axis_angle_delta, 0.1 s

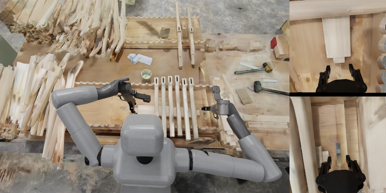R 374 -395 71, 41 0 -91, 0 -100 0, 44. L 371 94 53, 0 -18 -98, -100 0 0, 56. Camera -146 -10 1117, 50 3 -87, 5 -100 -1

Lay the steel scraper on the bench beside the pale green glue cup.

right position: -0.1 0.0 -0.4; rotation: -0.48 0.87 0.10 0.2; gripper: 4.4
left position: 0.0 0.2 0.3; rotation: 0.89 0.37 0.27 0.2; gripper: 5.6
